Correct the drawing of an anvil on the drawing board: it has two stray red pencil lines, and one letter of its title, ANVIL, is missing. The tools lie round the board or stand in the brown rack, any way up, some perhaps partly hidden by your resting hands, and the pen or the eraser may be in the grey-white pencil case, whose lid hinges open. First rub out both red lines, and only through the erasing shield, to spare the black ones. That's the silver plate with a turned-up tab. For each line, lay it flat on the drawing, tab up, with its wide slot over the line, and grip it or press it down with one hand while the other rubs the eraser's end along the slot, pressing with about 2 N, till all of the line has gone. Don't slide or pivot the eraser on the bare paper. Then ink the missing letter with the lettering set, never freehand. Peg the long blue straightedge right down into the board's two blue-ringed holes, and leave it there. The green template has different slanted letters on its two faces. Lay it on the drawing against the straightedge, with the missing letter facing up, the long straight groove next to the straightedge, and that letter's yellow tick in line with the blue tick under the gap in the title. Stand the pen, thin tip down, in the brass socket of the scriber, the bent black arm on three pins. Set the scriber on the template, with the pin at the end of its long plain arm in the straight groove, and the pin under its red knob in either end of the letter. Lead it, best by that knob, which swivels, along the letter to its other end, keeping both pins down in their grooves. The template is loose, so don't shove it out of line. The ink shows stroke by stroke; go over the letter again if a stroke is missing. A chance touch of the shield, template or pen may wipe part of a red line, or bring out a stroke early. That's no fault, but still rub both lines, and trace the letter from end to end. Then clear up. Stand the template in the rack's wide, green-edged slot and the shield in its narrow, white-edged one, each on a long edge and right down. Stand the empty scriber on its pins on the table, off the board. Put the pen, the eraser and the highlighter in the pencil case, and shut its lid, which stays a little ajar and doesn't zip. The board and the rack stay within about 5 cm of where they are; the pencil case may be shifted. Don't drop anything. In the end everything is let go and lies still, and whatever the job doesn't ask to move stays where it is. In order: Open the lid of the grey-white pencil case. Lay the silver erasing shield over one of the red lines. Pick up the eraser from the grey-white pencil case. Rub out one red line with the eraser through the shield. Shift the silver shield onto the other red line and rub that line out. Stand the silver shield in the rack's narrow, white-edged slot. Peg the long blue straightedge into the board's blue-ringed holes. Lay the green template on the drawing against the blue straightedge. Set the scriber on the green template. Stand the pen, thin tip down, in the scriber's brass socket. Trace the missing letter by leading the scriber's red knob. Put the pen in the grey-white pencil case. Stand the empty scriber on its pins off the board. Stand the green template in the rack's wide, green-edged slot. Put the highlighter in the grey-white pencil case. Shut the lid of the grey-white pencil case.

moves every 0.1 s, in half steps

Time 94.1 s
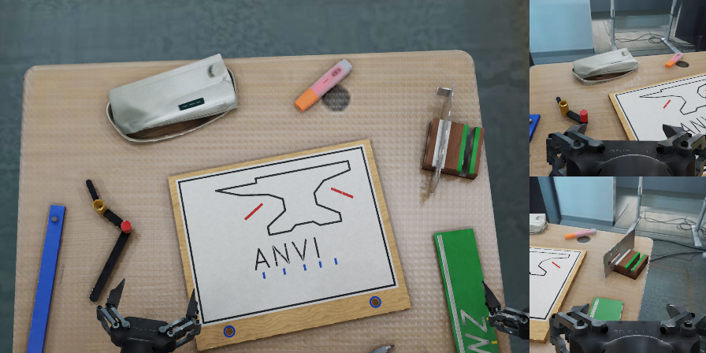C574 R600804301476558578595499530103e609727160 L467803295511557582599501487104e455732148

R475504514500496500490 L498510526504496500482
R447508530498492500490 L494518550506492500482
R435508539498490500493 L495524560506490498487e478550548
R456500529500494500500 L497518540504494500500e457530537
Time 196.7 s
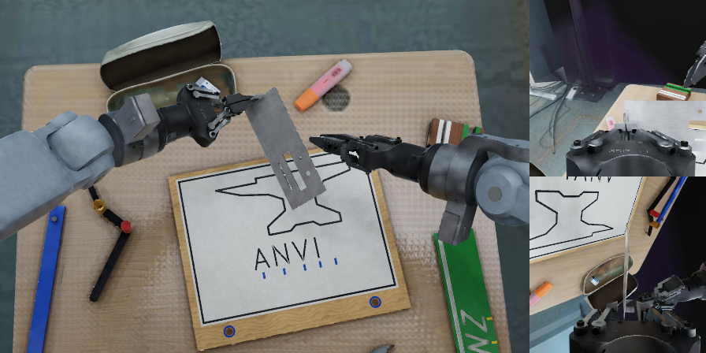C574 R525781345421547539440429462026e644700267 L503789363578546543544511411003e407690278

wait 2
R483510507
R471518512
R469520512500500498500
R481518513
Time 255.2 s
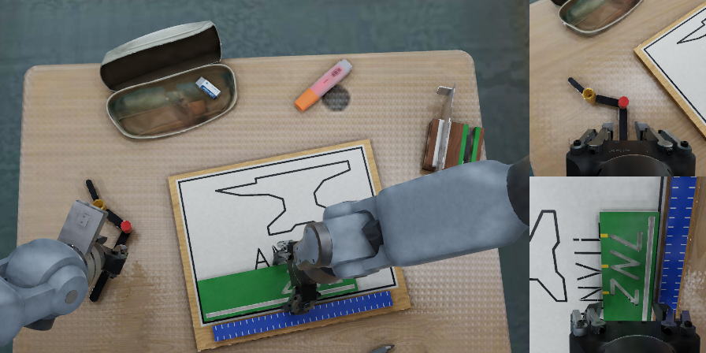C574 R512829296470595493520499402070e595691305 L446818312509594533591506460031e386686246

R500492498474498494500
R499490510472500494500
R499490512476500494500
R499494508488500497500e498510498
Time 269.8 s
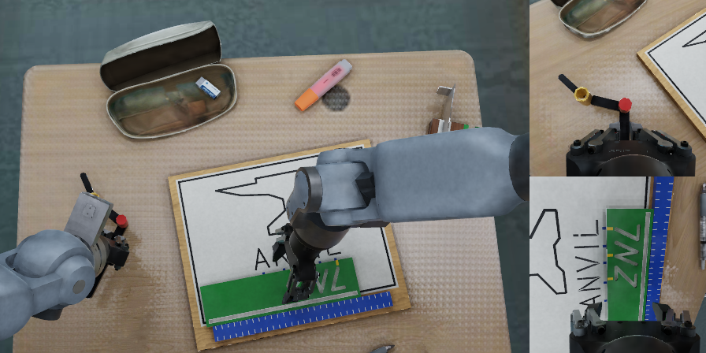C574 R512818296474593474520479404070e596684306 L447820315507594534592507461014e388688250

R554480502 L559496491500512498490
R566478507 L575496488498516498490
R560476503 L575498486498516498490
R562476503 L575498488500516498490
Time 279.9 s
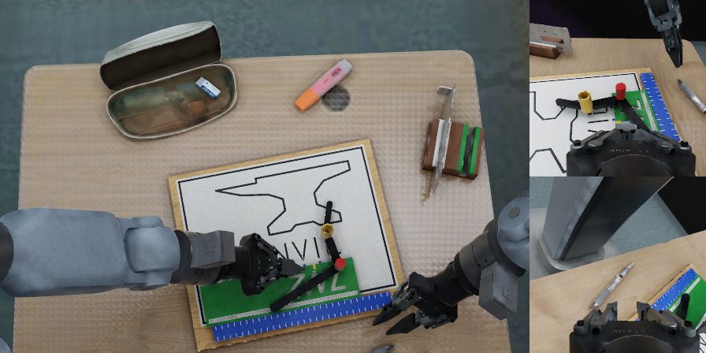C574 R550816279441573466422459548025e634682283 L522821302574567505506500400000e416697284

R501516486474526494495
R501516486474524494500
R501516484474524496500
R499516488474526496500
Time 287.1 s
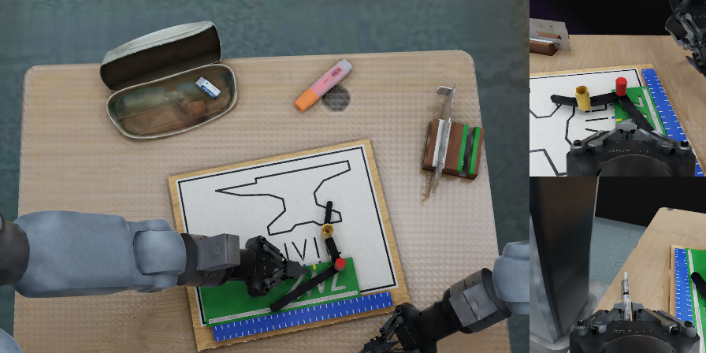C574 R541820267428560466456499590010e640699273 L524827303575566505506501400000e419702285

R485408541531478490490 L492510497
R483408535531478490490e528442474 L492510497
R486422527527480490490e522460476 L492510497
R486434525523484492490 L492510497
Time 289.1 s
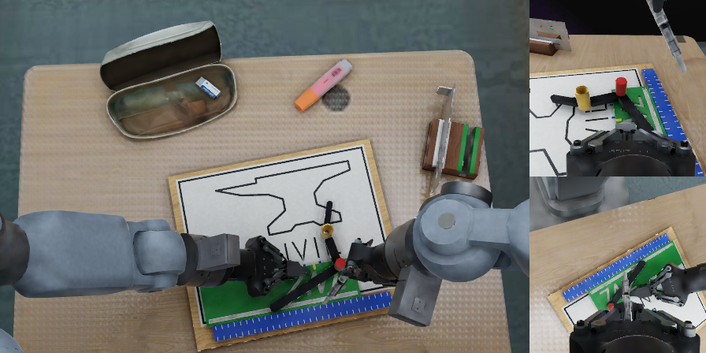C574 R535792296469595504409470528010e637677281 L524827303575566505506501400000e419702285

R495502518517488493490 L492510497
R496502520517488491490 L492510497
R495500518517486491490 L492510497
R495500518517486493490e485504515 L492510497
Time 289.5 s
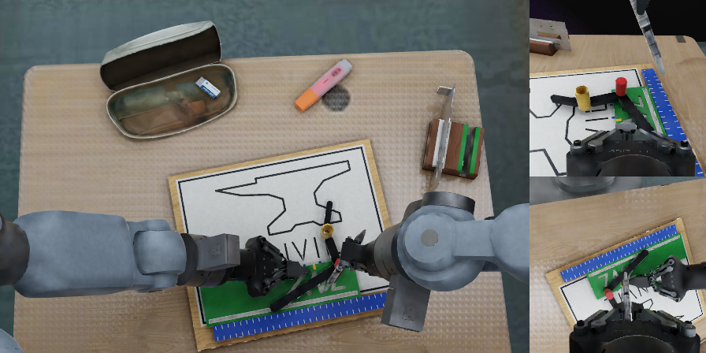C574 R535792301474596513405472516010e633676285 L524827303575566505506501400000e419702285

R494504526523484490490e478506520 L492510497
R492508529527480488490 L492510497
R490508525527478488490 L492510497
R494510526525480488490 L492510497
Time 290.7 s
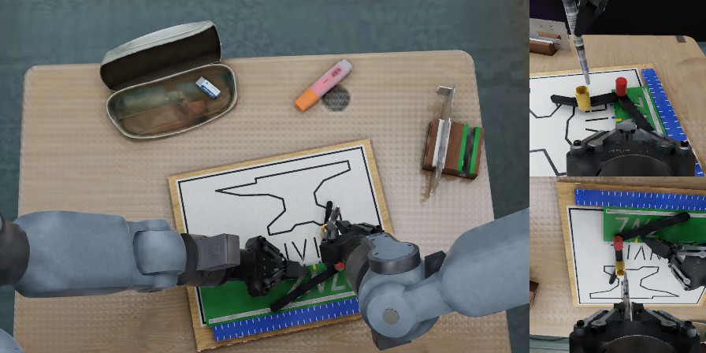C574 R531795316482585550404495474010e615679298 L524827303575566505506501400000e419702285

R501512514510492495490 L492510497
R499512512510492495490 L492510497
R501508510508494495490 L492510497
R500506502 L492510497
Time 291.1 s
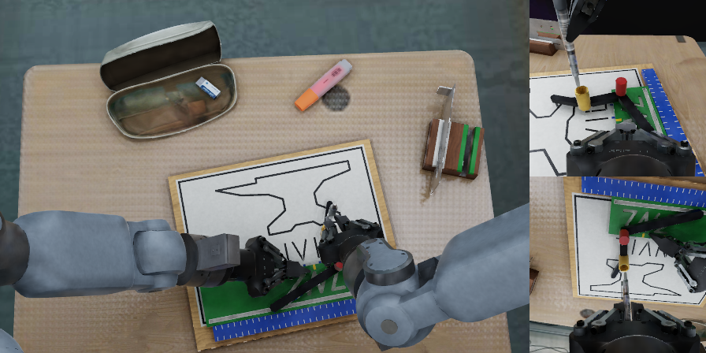C574 R530797318482582554405500469010e612679300 L524827303575566505506501400000e419702285

R502504502e504508498 L492510497
Re506508496 L492510497
L492510497
L492510497
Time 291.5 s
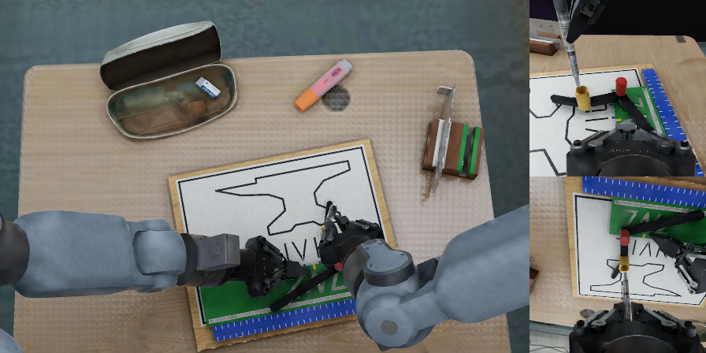C574 R531797318482582554405500469010e612680300 L524827303575566505506501400000e419702285

L492510497
L492510497
L492510497
L492510497
L492510497
L492510497
L492510497
L492510497
R498506498498502500490 L492510497
R498514496496502498490 L492510497
R498520498 L492510497
R498522500 L492510497
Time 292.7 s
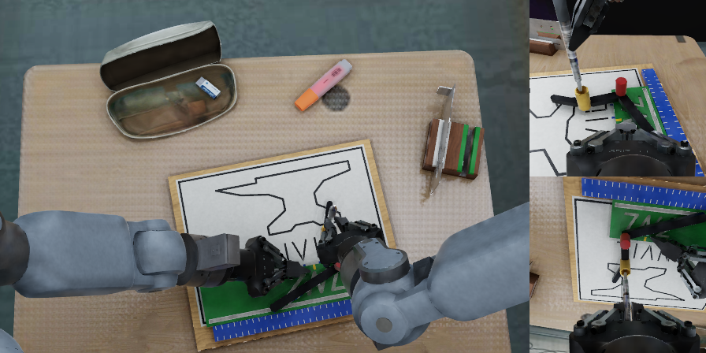C574 R531800318483583553405501470010e611682300 L524827303575566505506501400000e419702285

R498522498 L492510497
R500520498 L492510497
R498514498e504518496 L492510497
R498514500e504518496 L492510497
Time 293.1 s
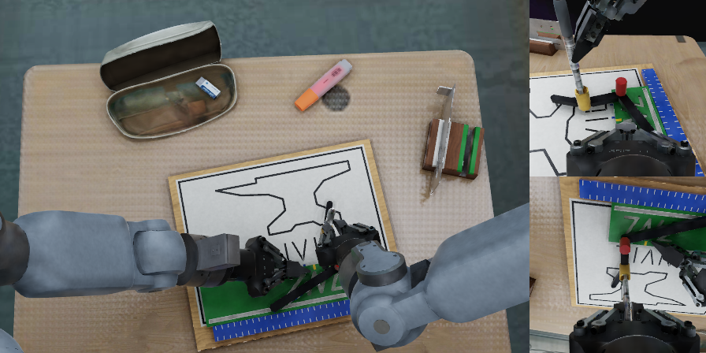C574 R531804318483583553405501469010e611685300 L524827303575566505506501400000e419702285

R500514500 L492510497
R500508500 L492510497
R498510498 L492510497
R498512498 L492510497
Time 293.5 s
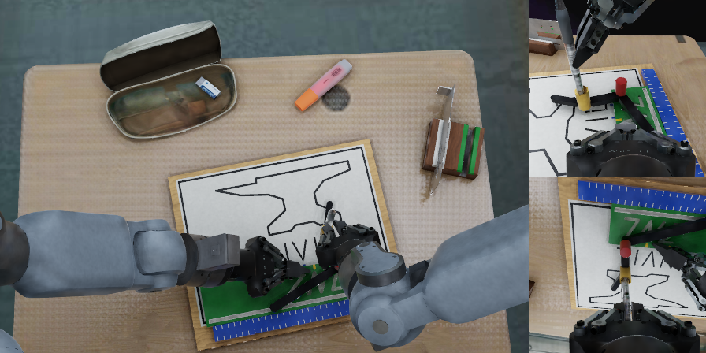C574 R531806318484583553405501470010e611687300 L524827303575566505506501400000e419702285

R498510498 L492510497
L492510497
L492510497
L492510497
L492510497
L492510497
L492510497
L492510497
L492510497
L492510497
L492510497
L492510497
L492510497
R500508500 L492510497
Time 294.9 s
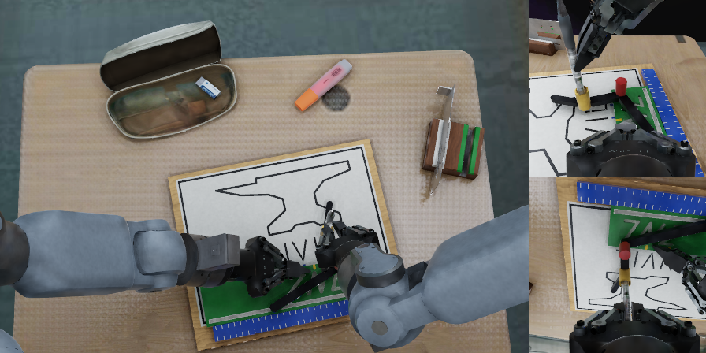C574 R530807318483583553405500470010e610688300 L524827303575566505506501400000e419702285

R500514500 L492510497
R502516500 L492510497
R502514502 L492510497
R502514502 L492510497
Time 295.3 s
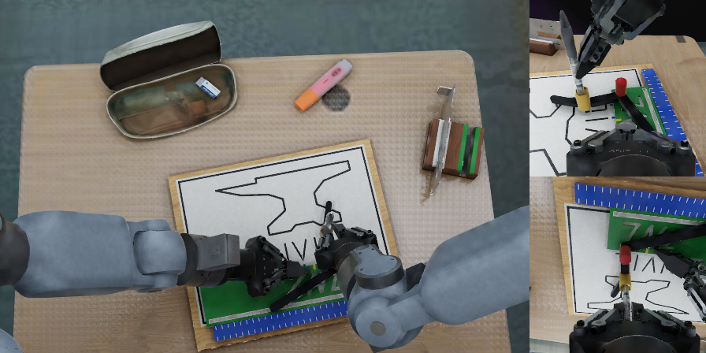C574 R530810318483583553405500469010e610690300 L524827303575566505506501400000e419702285

R502514500e506518494 L492510497
R502512500e509518493 L492510497
R504506500 L492510497
R502500502 L492510497
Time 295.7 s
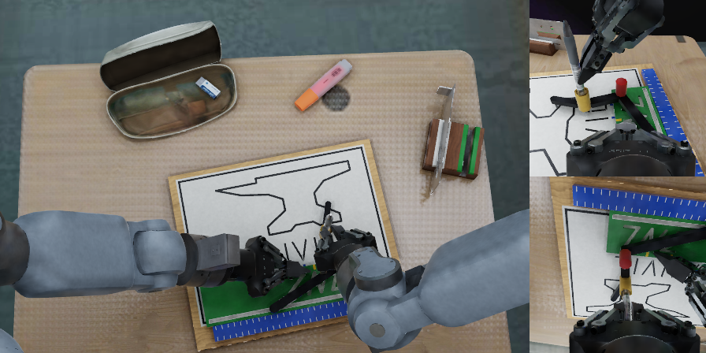C574 R530811318483583553405500469010e610692299 L524827303575566505506501400000e419702285

L492510497
L492510497
L492510497
L492510497
L492510497
L492510497
L492510497
L492510497
L492510497
L492510497
L492510497
R502500500500500500517 L492510497
R502500500500500500516 L492510497
R500500500500500500513 L492510497
L492510497
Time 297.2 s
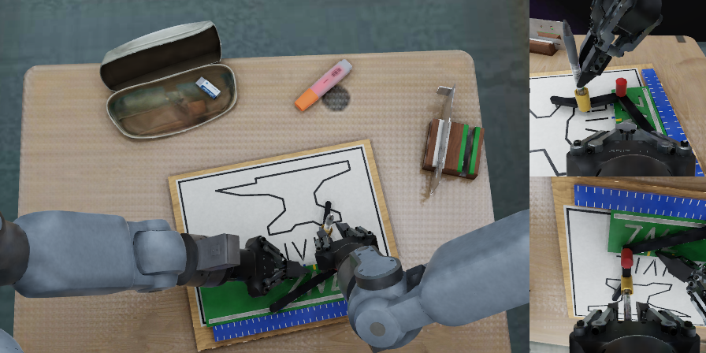C574 R531811318483583553405500470024e611692299 L524827303575566505506501400000e419702285

L492510497
L492510497
L492510497
R503488488 L492510497
R506474476 L492510497
R504466470 L492510497
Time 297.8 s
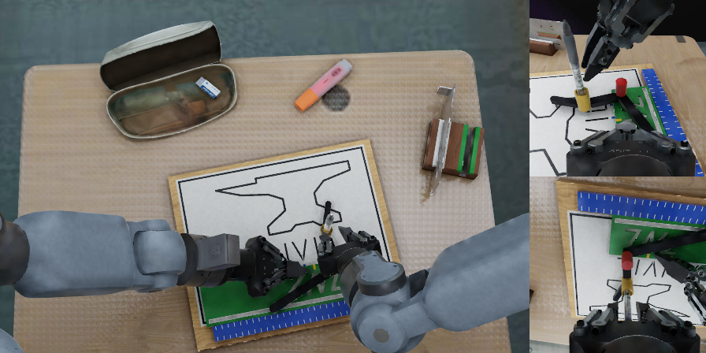C574 R532809315484583553405501470024e612691299 L524827303575566505506501400000e419702285

R504466470 L492510497
R504480480e517498491 L492510497
R499492492e511504493 L492510497
R498498498 L492510497
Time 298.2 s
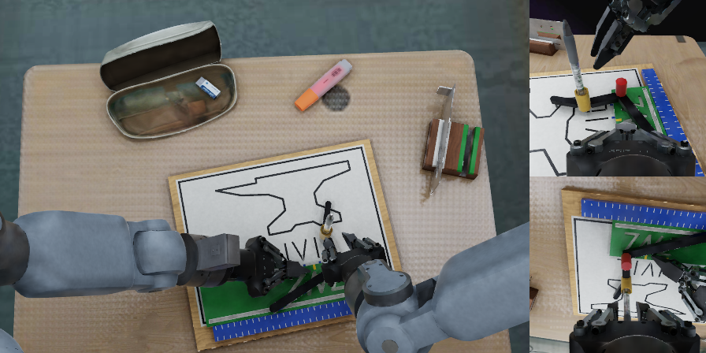C574 R533805313484583553405501470024e614690298 L524827303575566505506501400000e419702285

R498498498 L492510497
L492510497
L492510497
R498498498 L492510497
L492510497
L492510497
L492510497
L492510497
L492510497
L492510497
R502506494486500497500 L492510497
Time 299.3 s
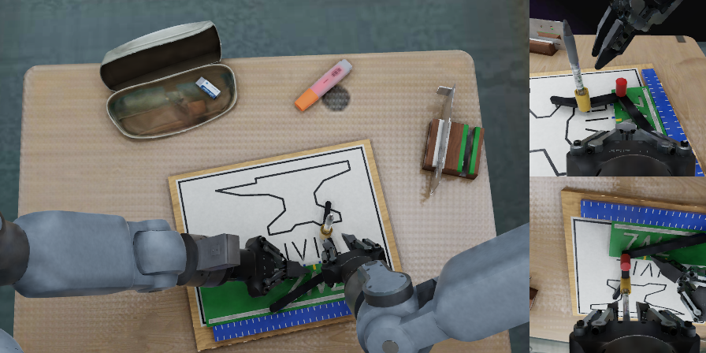C574 R533806311484585551405500469024e614690298 L524827303575566505506501400000e419702285

R505514486475500492500 L492510497
R506512498473502490500 L492510497
R506514496473502490500 L492510497
R504512500473500492500 L492510497
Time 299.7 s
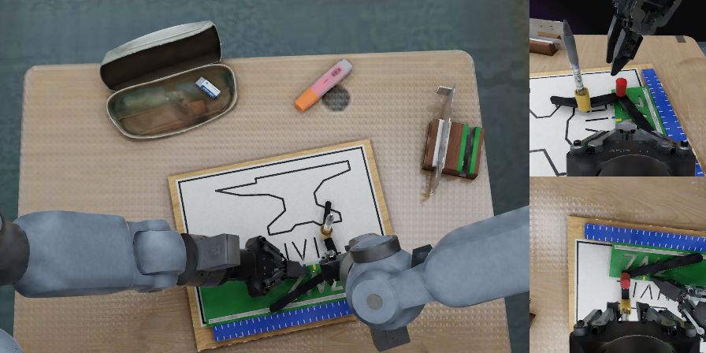C574 R534809307490595531405500469024e614687298 L524827303575566505506501400000e419702285

R504514496473500492500 L492510497
R506512502477502490500 L492510497
R504510500479500492500 L492510497
R504508504482500495500e492506503 L492510497
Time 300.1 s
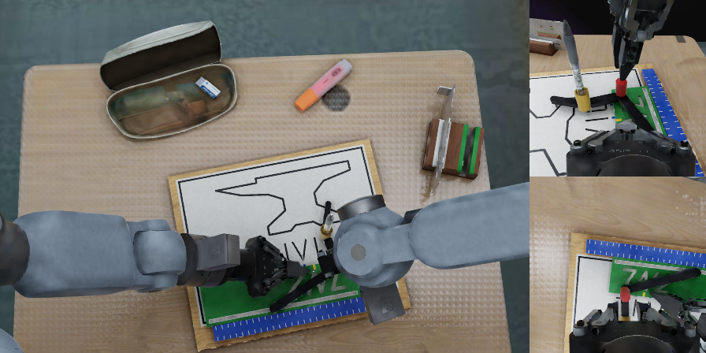C574 R535812305496599513405500469024e612685300 L524827303575566505506501400000e419702285

R506510504485502493505e492510503 L492510497
R504512496483502493505 L492510497
R504514494481500492500 L492510497
R502508500490500495500 L492510497
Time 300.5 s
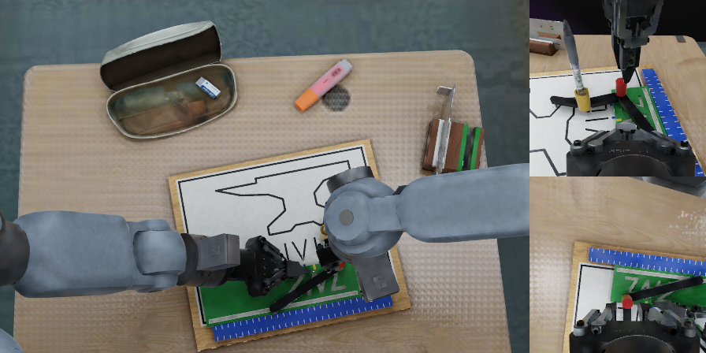C574 R536813304501600500405501469028e610686301 L524827303575566505506501400000e419702285

R500504506 L492510497
L492510497
L492510497
L492510497
L492510497
L492510497
L492510497
L492510497
L492510497
L492510497
L492510497
L492510497
R500512500 L492510497
R498520498 L492510497
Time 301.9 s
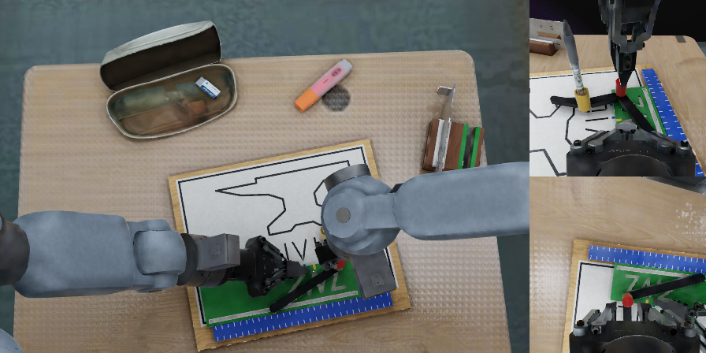C574 R536815305501600500405501469028e609687301 L524827303575566505506501400000e419702285

R498520496498502500500 L492510497
R498516498 L492510497
R500510500 L492510497
R500510498 L492510497
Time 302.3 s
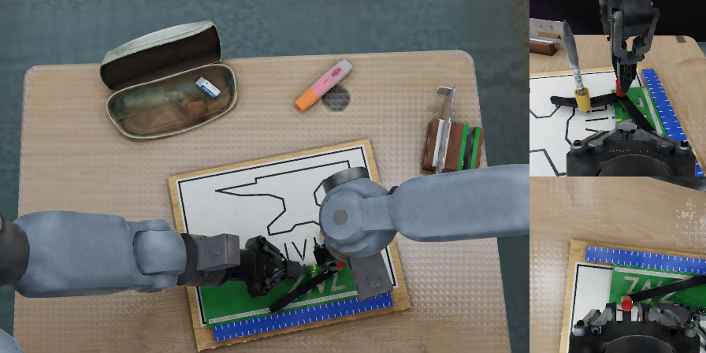C574 R535818304501600500405501470028e608689301 L524827303575566505506501400000e419702285

R500512500 L492510497
R500516498 L492510497
R502512498 L492510497
R502506498500500500478 L492510497
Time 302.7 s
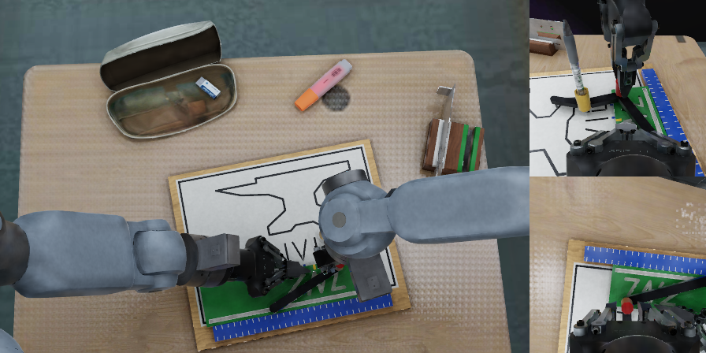C574 R536820304501600500405501470025e607690301 L524827303575566505506501400000e419702285

R500502500500500500478 L492510497
R500500500500500500486 L492510497
R500500500498500500492 L492510497
R500500500498500500492 L492510497
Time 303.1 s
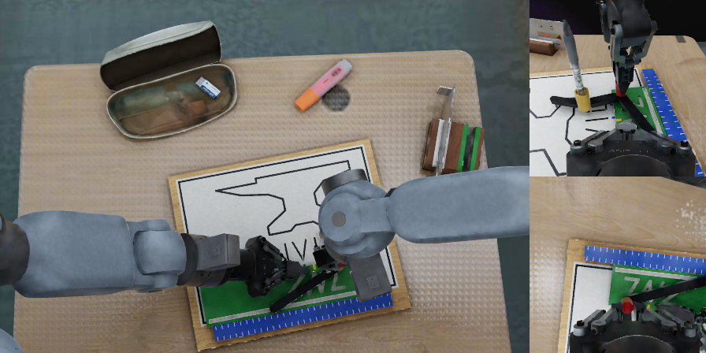C574 R536820304501600500405501469015e607691301 L524827303575566505506501400000e419702285

R500500500500500500492 L492510497
L492510497
L492510497
L492510497
L492510497
L492510497
L492510497
L492510497
L492510497
L492510497
L492510497
L492510497
L492510497
L492510497
R501500492 L492510497
R499500484 L492510497
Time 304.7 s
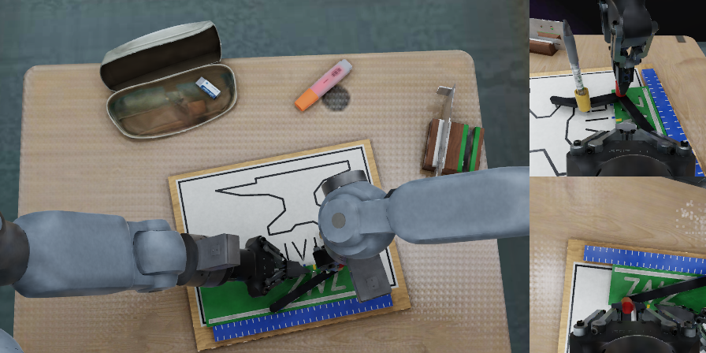C574 R535820304501600500405501470015e607691301 L524827303575566505506501400000e419702285

R496500478 L492510497
R494500477 L492510497
R494500477 L492510497
R494500477 L492510497
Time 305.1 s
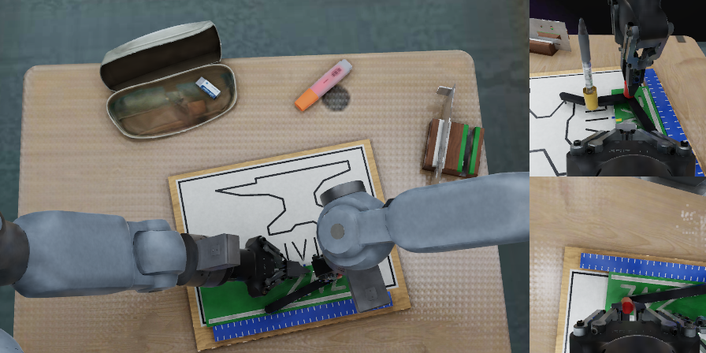C574 R535820301501600500405501470015e607691301 L524827303575566505506501400000e419702285

R494500477 L492510497
R494500479 L492510497
R495500482 L492510497
R495500484 L492510497
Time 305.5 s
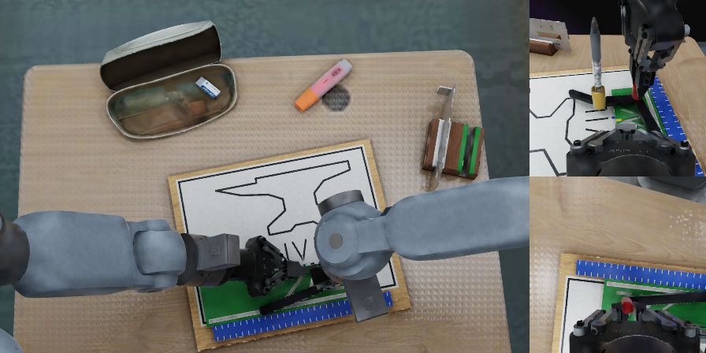C574 R534820298501600500405501470015e606692301 L524827303575566505506501400000e419702285

R495500482 L492510497
R495500484 L492510497
R497500488 L492510497
R498500494 L492510497
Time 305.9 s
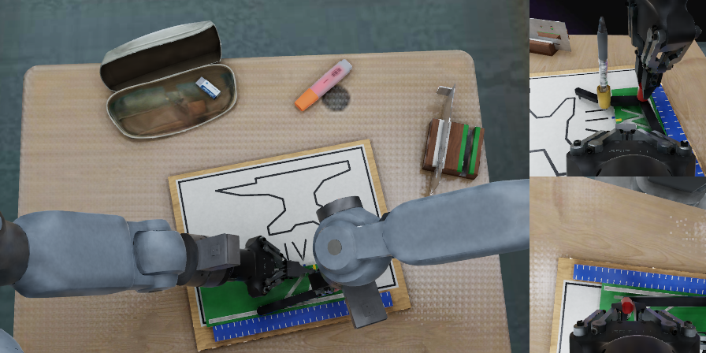C574 R534820296501600500405501470015e606692301 L524827303575566505506501400000e419702285

R498500496 L492510497
R498500496 L492510497
R498500496 L492510497
R498500496 L492510497
R498500496 L492510497
L492510497
L492510497
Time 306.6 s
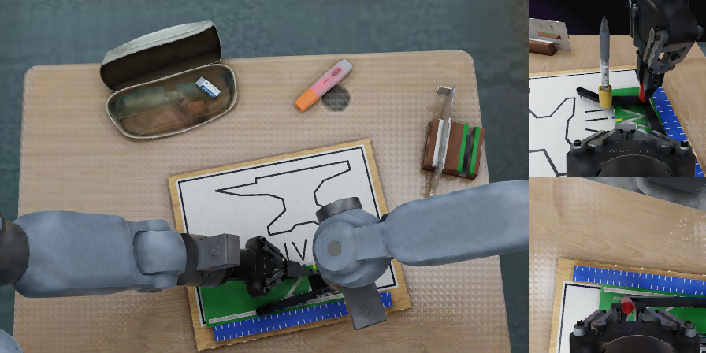C574 R534820296501600500405501469015e606692301 L524827303575566505506501400000e419702285

L492510497
L492510497
L492510497
L492510497
R498500502 L492510497
L492510497
R508500503 L492510497
R516500503 L492510497
R520500506 L492510497
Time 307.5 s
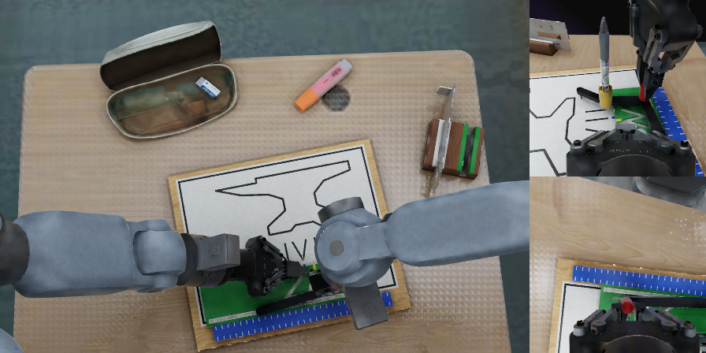C574 R534820296500600500405500469015e607692301 L524827303575566505506501400000e419702285

R522500506 L492510497
R520500506 L492510497
R520500506 L492510497
R521500508 L492510497
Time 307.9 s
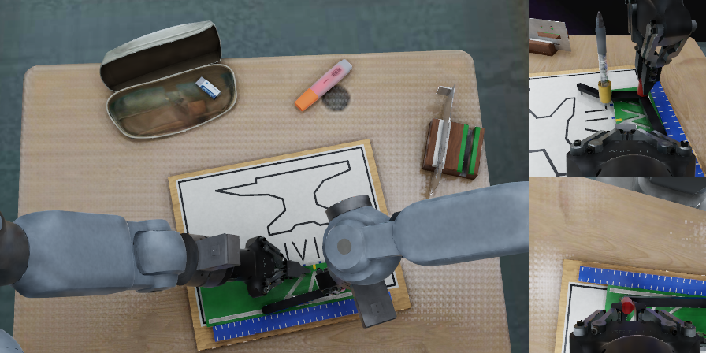C574 R536820296500600499405500469015e609692300 L524827303575566505506501400000e419702285

R519500508 L492510497
R513500507 L492510497
R510500505 L492510497
R508500505 L492510497
R508500505 L492510497
R508500505 L492510497
R508500505 L492510497
R508500505 L492510497
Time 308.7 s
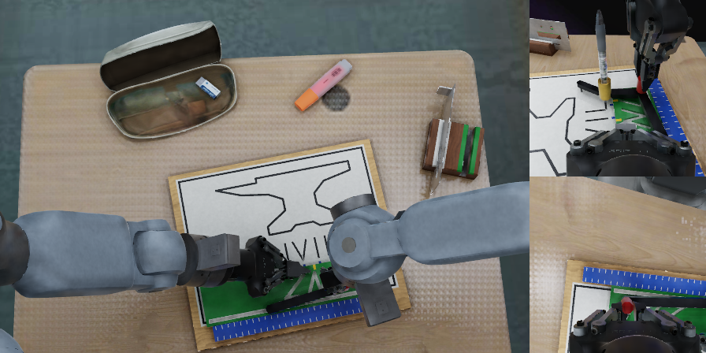C574 R538820296501600499405500469015e610691300 L524827303575566505506501400000e419702285

R508500505 L492510497
R506500504 L492510497
R502500504 L492510497
L492510497
R502500502 L492510497
R502500502 L492510497
R502500502 L492510497
R502500504 L492510497
R502500504 L492510497
L492510497
L492510497
L492510497
L496502500
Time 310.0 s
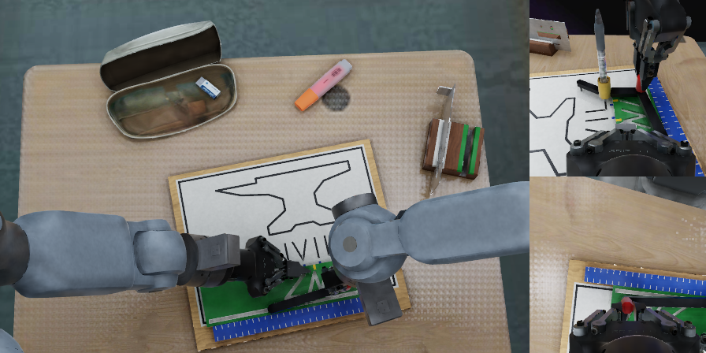C574 R538820297501600499405501469015e610691300 L524827303575566505506501400000e419701285

L500496500
L490478499
L480462496
L482472497
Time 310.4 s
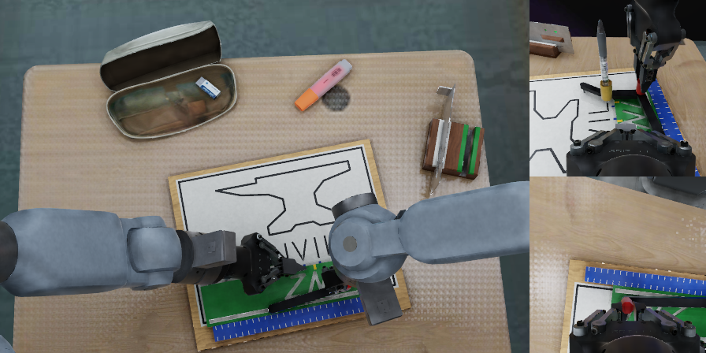C574 R538820297501600499405501469015e610691300 L522822303574567505506501400000e417698284

L494490494
L498500494
hold
hold
L507480511498514496514
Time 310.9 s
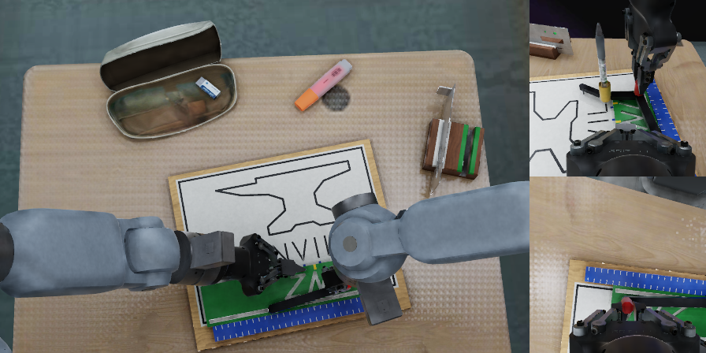C574 R538820297501600499405501469015e610691300 L522821301575566502504500400001e417697285

L516458523497526490508
L518448548501528486511
L516452547501528488505
L517454543501530490510
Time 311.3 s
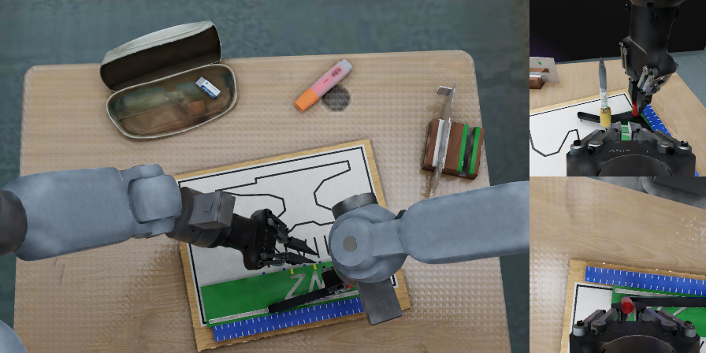C574 R538820297501600499405501469015e610691300 L527811306579559483481498402013e422695289

L518450546501530488508
L516452547501528488512e531518514
L516454547501528488508e533528513
L511474533501514492505
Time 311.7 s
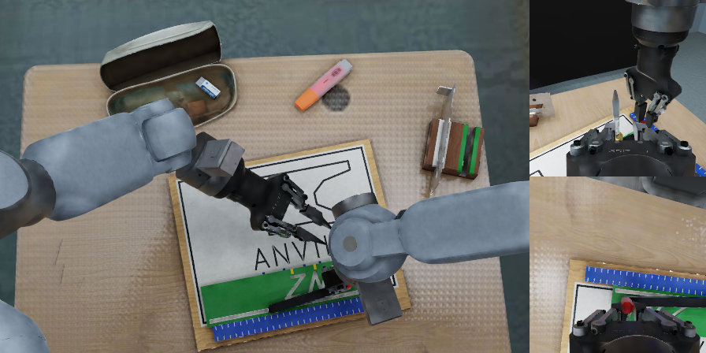C574 R538820297501600499405501469015e610691300 L531801313579551466461500408025e428697292

L502494520
L496504502
hold
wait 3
L512514495498500504500
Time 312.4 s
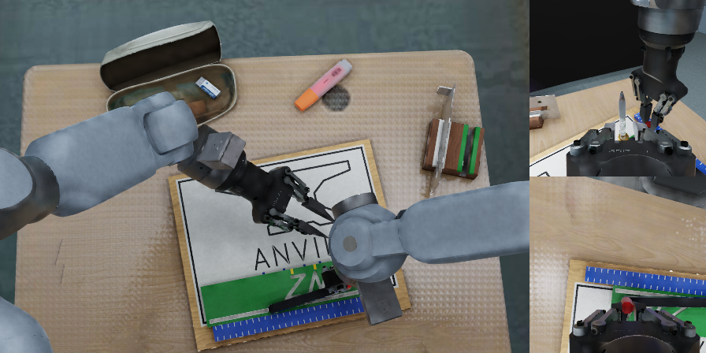C574 R538820297501600499405501469015e610691300 L531801314579552466461500408026e430698292

L523526490498500506500
L527524488
L519520491498500504500
L514518495
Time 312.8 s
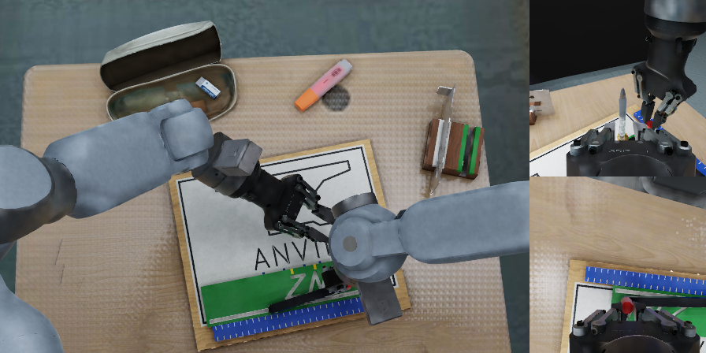C574 R538820297501600499405501469015e610691300 L535806312577553465461497408026e433701293

L516514495e504520496
L512512497e500520494
L508506499
L506506500
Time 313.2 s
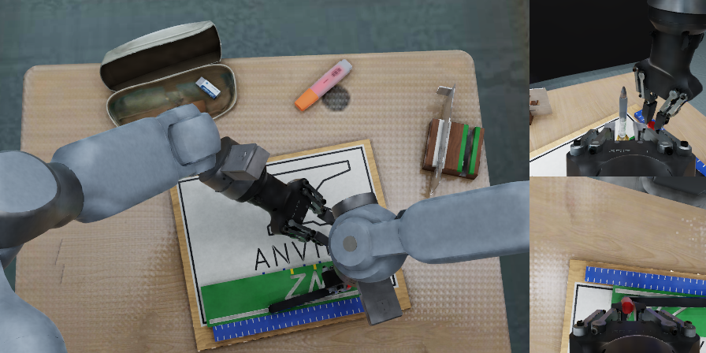C574 R538820297501600499405501469015e610691300 L537808311577553465461497408026e434703293

L510508497
L514510495
L510506497
L504502500500500502474
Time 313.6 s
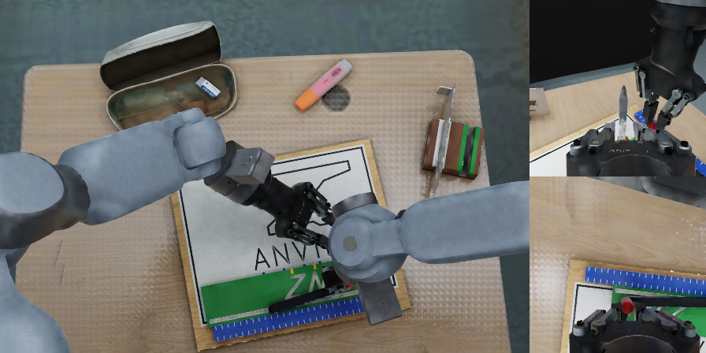C574 R538820297501600499405501469015e610691300 L539810310577554465461497408021e435705293

L502500502500500502474
L504498502500500500485
L502498500500500500491
L502498500500500500491
L502498500500500500491
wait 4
L500470500
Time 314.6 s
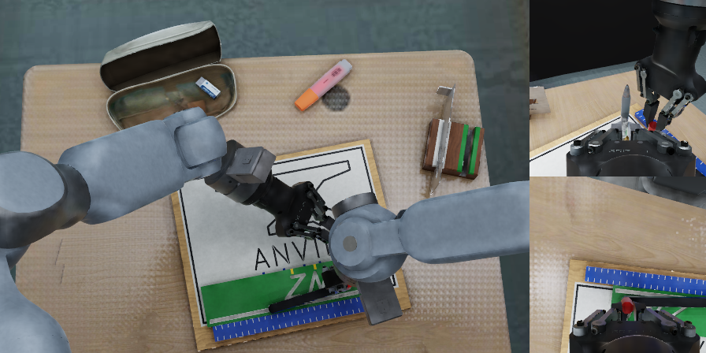C574 R538820297501600499405501469015e610691300 L539809311577554465461496408010e435703293

L500442500
L500426500
L500428498
L500458498e477482492
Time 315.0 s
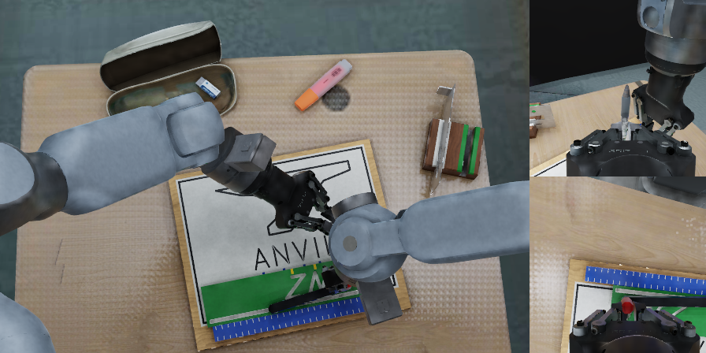C574 R538820297501600499405501469015e610691300 L539796311577554466461496408010e430696293

L500486496e487502493
L498502494
hold
hold
